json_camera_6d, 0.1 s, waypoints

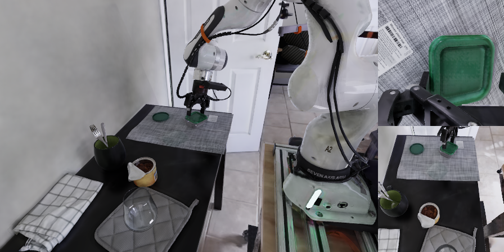R 29 -48 1034, -18 96 22, -71 3 -71, 85. Camera 559, -4 -84 -54
{"arm": {"position": [0.029, -0.048, 1.034], "rotation": [0.685, 0.277, -0.674, -0.707, 0.030, -0.706], "gripper": 0.085}}

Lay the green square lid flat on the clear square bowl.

{"arm": {"position": [0.023, -0.044, 1.027], "rotation": [0.686, 0.274, -0.674, -0.704, 0.017, -0.710], "gripper": 0.085}}
